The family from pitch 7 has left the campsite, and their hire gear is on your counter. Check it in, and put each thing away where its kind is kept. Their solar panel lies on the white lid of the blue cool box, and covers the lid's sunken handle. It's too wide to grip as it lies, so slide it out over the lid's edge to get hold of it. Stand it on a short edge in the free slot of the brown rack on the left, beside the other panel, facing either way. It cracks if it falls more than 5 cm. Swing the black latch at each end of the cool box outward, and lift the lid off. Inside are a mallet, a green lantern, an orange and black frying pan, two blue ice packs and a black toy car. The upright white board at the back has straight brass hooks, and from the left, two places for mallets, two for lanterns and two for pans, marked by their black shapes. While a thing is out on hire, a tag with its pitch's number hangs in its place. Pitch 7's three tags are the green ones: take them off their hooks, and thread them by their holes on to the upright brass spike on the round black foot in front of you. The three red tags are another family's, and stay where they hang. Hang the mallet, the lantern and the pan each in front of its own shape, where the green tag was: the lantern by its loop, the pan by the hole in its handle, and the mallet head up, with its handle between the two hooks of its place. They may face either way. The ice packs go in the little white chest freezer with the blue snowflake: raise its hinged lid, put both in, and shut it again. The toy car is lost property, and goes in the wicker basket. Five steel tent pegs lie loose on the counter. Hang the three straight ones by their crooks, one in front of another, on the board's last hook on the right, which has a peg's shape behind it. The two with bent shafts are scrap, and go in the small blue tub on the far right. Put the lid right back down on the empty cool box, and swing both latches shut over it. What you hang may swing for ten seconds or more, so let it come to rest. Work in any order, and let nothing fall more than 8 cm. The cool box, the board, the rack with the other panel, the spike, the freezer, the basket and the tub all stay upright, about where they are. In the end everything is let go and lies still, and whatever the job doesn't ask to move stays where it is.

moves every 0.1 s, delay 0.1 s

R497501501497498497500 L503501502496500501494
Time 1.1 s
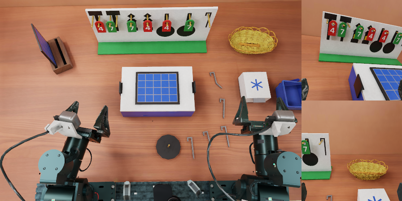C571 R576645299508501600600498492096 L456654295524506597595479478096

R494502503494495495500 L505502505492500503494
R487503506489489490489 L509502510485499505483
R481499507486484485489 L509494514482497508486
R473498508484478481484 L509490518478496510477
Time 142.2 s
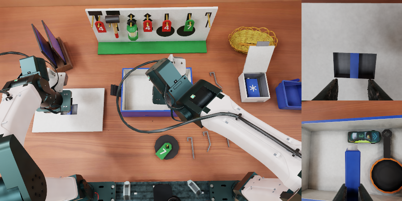C571 R513661315488587547599514500012 L424685305497599515600503501033

R576504505502503477490
R581504506503503475490
R583503506503503473490
R583503505502502472490
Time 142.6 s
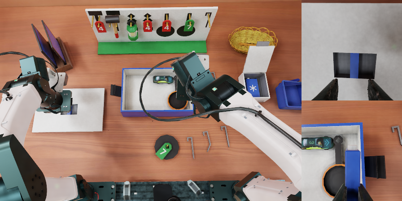C571 R535664319507588547600495494012 L424685305497599515600503501033

R583502505501502471490
R583501505501502471490
R583500505501502471490
R583500503500501470490
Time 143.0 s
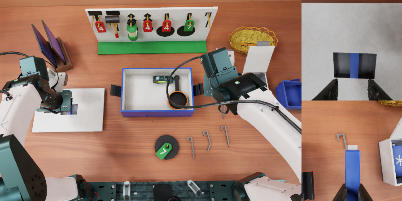C571 R560667324531583547595471489012 L424685305497599515600503501033

R579500501499501470490
R576501498497501471490
R560507495493501475490
R546516492489500480490
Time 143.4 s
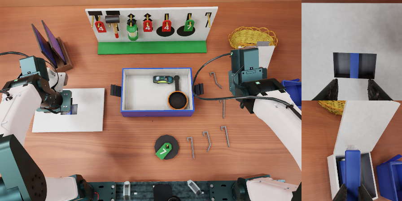C571 R584668329552570549584449483012 L424685305497599515600503501033

R525525491487499486490
R514528489486499491490
R506519490490500494490
R505509492495501496490
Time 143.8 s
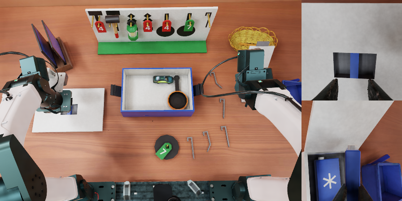C571 R591675329559568543578438491012 L424685305497599515600503501033

R505502492498502496490
R505501493499502496490
R505501493499502497490
R504501493499502497490
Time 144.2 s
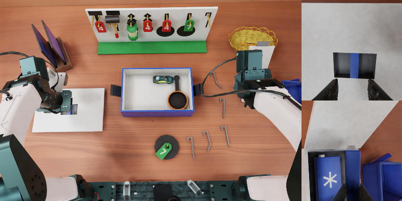C571 R592676329560568541577437492012 L424685305497599515600503501033

R503502493499501498490
R502501495
R501499497
R501497500
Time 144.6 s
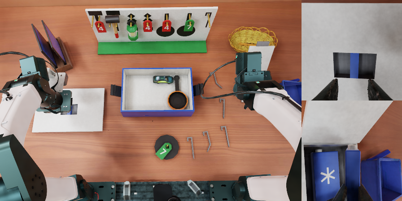C571 R592677327562568539576435493012 L424685305497599515600503501033

R500497500
R500497501
R500497501
R500497500
R500497500
R500498500
hold
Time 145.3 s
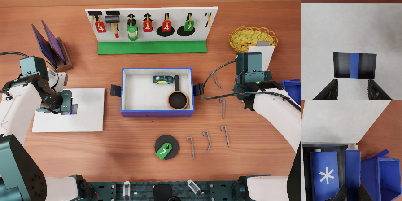C571 R593677327562568540576435492012 L424685305497599515600503501033

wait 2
R500506500498501500490
R501512500496501500490
R501518500494501500490
R501522500493501500490
R500522501493501500490
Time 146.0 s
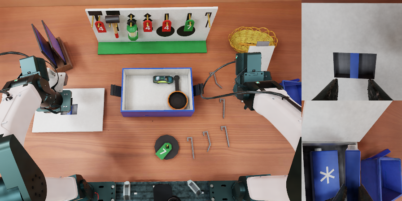C571 R593678327562568538575435494012 L424685305497599515600503501033

R500517502494501500490
R500512503496501500490
R500510504
R500510505497501500490
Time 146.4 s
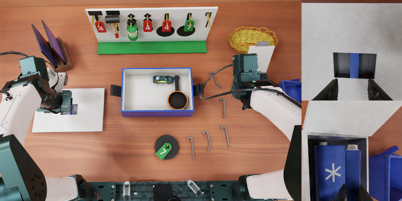C571 R593683326563570534575434497012 L424685305497599515600503501033

R500512505496501500490
R500513505496501500490
R500509506
R500505506
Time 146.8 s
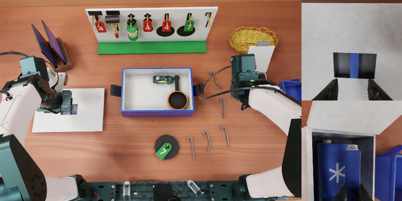C571 R593686326563571532575434499012 L424685305497599515600503501033

R500503506
R500503506
R500503506
R500503506
R500502504
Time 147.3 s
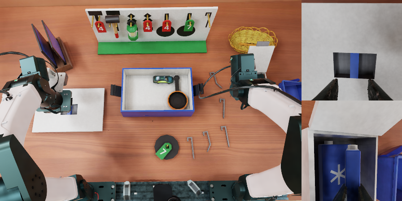C571 R593686326563571532575434500012 L424685305497599515600503501033

R500501502
hold
hold
hold
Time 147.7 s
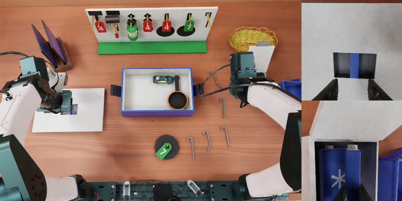C571 R593687327563571532575434499012 L424685305497599515600503501033

hold
hold
hold
R500500500500500500514
R500500500500500500511
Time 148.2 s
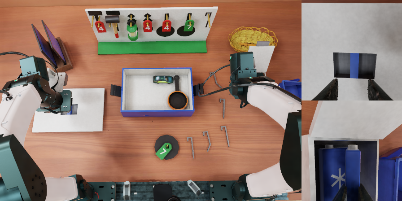C571 R593687327563571531575434499013 L424685305497599515600503501033

R500500500500500500508
hold
hold
hold
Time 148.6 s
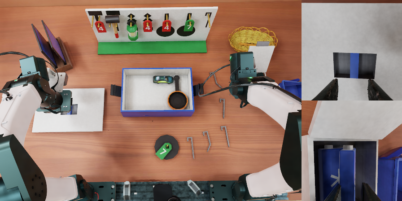C571 R593687327563571531575434499023 L424685305497599515600503501033

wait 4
R495495499502498500500
R490488500504496500500
R487482500506498502500
R485475501509499504500
R490476505510507508500
R495478511511514513500
R497479518513521518500
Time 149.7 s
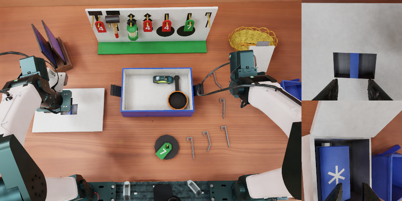C571 R591681327562572531577436494023 L424685305497599515600503501033

R497482521514526522500
R499488520513529524500
R498491520514531526500
R497490520514531526505
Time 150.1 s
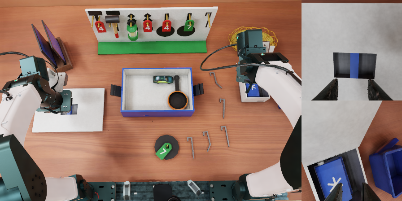C571 R592674333556580523582452468023 L424685305497599515600503501033

R496490520514531526505
R496490521514531526505
R496491520513531527500
R495490520512531527500
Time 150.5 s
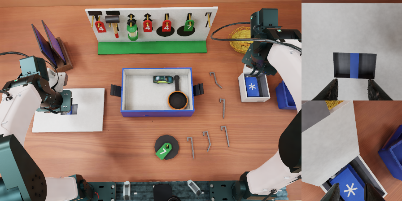C571 R595668339543589516574475438029 L424685305497599515600503501033

R494490520512531527500
R494490521512531526500
R494490521512531527500
R494490520511531527505
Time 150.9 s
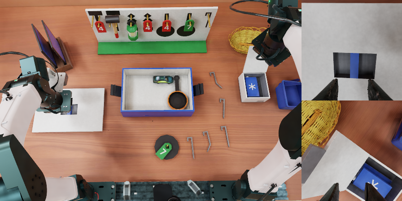C571 R597663344526596514553498415030 L424685305497599515600503501033

R493489520511531527505
R493490519510529526500
R492491518509527525500
R492494514507521521500
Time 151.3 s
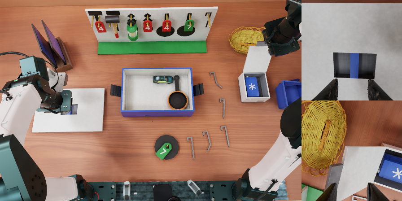C571 R599659350509598518521516404034 L424685305497599515600503501033

R492495511506516517500
R491498507503509512500
R492500504502505508500
R493502503501502506500
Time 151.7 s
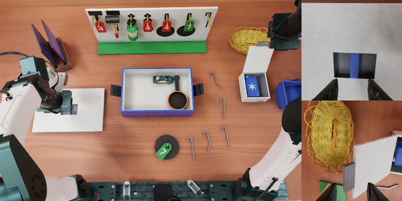C571 R599657352500597523502523403034 L424685305497599515600503501033

R494503502500500504500
R495503502500499504500
R495502501500499503500
R496502501
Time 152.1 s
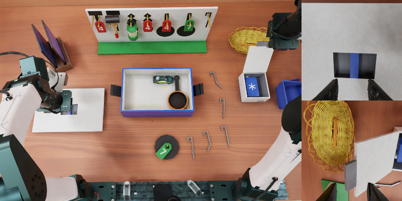C571 R598657353498597523500523403034 L424685305497599515600503501033

R497501500
hold
hold
hold
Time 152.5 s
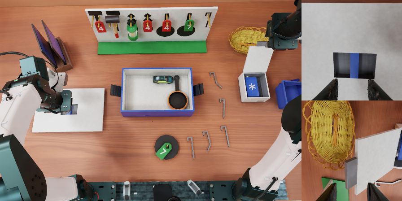C571 R597658353496597523500523403034 L424685305497599515600503501033

hold
R499506501
R497512502500499500500
R497512501
R497514500
R498513501
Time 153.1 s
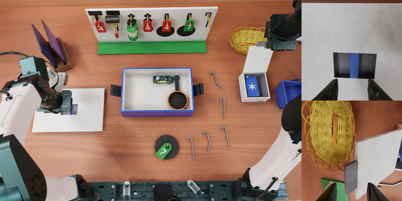C571 R597660353496597523500523403034 L424685305497599515600503501033

R498514501
R498513500
R498513501
R498514501
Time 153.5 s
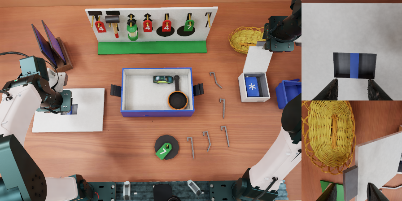C571 R598662354496597524500524403034 L424685305497599515600503501033

R498515501
R498514500
R498511500
R498508499
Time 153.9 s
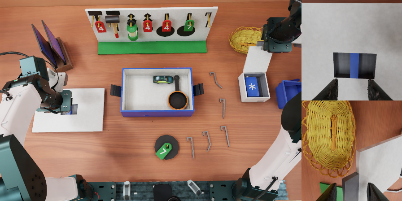C571 R598664355496597524500524403034 L424685305497599515600503501033

R498507499
R498506499
R498506499
R498505499
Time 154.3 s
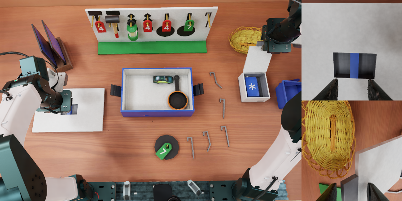C571 R598665355496597523500523403034 L424685305497599515600503501033

R498503500
R498501501
hold
hold
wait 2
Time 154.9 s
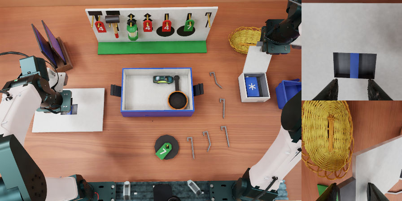C571 R597666354496597523500523403034 L424685305497599515600503501033

R500500497
R502501494
R502498490502500500500
R502490488505500500500
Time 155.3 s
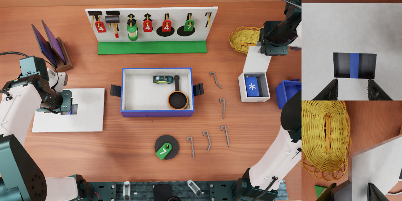C571 R597668354496597522500522402035 L424685305497599515600503501033

R503484481508500500495
R502482476508500500495
R500482470509499500492
R501483469510499501495
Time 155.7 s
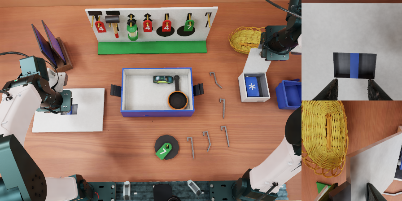C571 R597667350497595530500530405030 L424685305497599515600503501033

R502486465510499501493
R502487464511499501500
R503487464513499500500
R503488464514499499500
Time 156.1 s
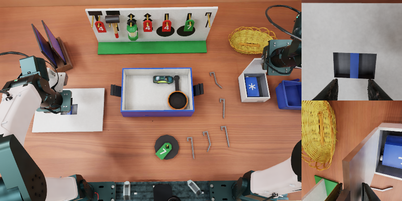C571 R596666339495592539499539408023 L424685305497599515600503501033

R502490468514499499500
R502492471514498498500
R502496472514498498500
R502500471514498499500
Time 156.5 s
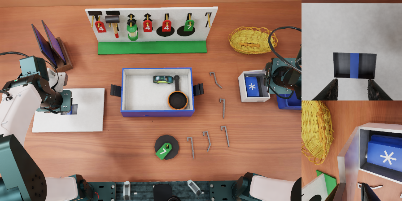C571 R597667329496586552498552414023 L424685305497599515600503501033

R501505471514498499500
R500509472514497499500
R499514474513497499500
R499516477513497498500
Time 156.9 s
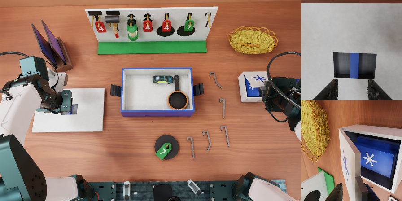C571 R598673319496577563497563423023 L424685305497599515600503501033

R499516482512497498500
R499514486510497499500
R499509491508497499500
R500507494507497499500
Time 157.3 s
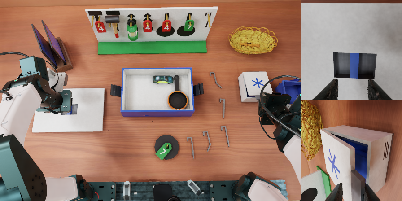C571 R597680313496570572498572430023 L424685305497599515600503501033

R501506496506498498500
R501508496505498499500
R500507496503498499500
R501506497503498499500
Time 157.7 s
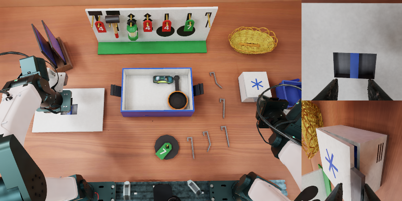C571 R597684312496565576498576435023 L424685305497599515600503501033

R502504498504499498500
R502505498504499498500
R501505497
R502503498
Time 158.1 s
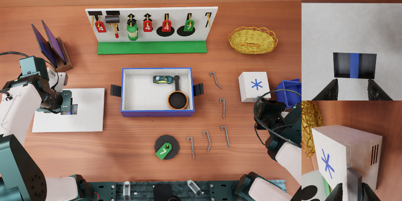C571 R597686312496562578499578438023 L424685305497599515600503501033

R502499499
R503497499
R503497499
R503497499
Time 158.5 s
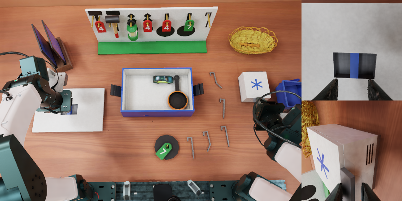C571 R597687312495562578499578437023 L424685305497599515600503501033

R503497499
R503497500
R502497500
R501497500
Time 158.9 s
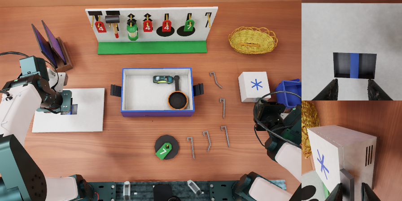C571 R597687311495562578499578438023 L424685305497599515600503501033

R500497501
R500497501
R500497501
R500498501
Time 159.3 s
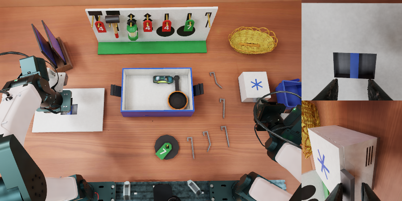C571 R597687311495562578500578438023 L424685305497599515600503501033

hold
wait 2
R500495494
R500490487
R495486487501498497500
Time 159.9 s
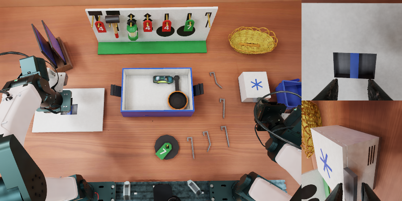C571 R598686310496562579500579438023 L424685305497599515600503501033

R490484491502496494500
R480487505503494488500
R473490518504493482500
R468492527505493476508
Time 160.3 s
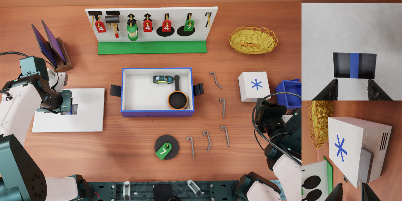C571 R592679310495557582511582444023 L424685305497599515600503501033

R470493530505496472508
R471496531503498469508
R473497532503499466505
R476489537506500464506
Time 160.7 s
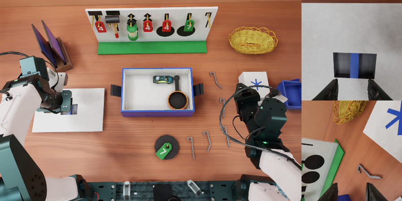C571 R575675320495549587541581457033 L424685305497599515600503501033

R476482542509499463500
R474482542509498463506
R472484541509497462505
R469484541509496462506
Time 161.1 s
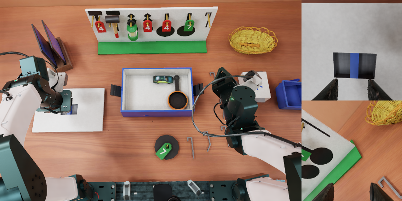C571 R561669333502537593569567473041 L424685305497599515600503501033

R467485541509496461500
R465485541508495461506
R463485541508494461505
R464486540508494462506
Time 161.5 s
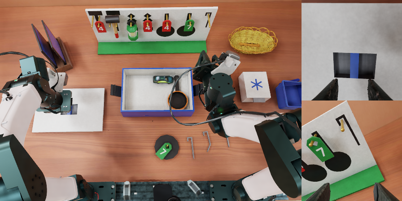C571 R547663346503523597591540488049 L424685305497599515600503501033

R463489539508493463500
R472501538505495470500
R481511538504497477500
R489518532501499486500
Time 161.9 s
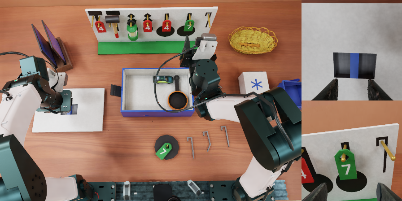C571 R536659358501512599599510498053 L424685305497599515600503501033

R494521526500499492500
R496514517500499496500
R498508511
R500505507
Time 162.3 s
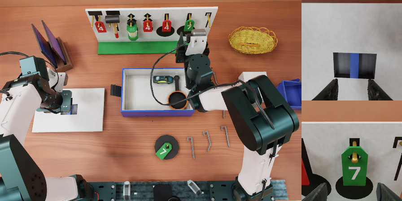C571 R533664364500511599600501500053 L424685305497599515600503501033

R499504506
R500504506
R500505506
R500505505
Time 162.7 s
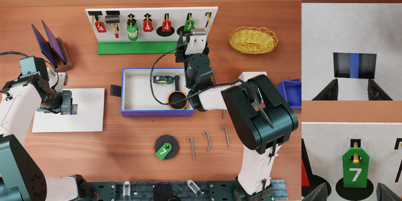C571 R533664365500510599600500500053 L424685305497599515600503501033

R500504503
hold
hold
hold
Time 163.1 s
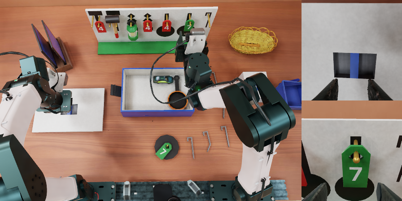C571 R533665366500511599600500500053 L424685305497599515600503501033

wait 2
R502501504
R503501509
R503501512
R501502511
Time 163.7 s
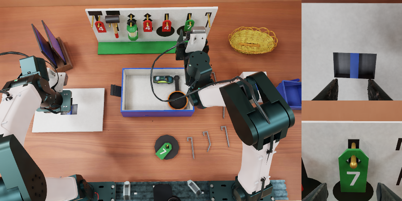C571 R534664368500510600600501499053 L424685305497599515600503501033

R499504509
R498505505
R499505505
R499504506
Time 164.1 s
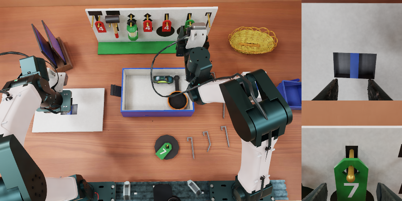C571 R534664371500509600600501500053 L424685305497599515600503501033

R499504508
R499504505
R499504502
R500504500
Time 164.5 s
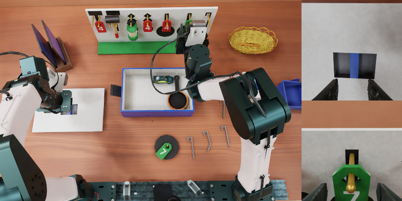C571 R534664373500509600600501500053 L424685305497599515600503501033

R499504500
R499504500
R499503500
hold
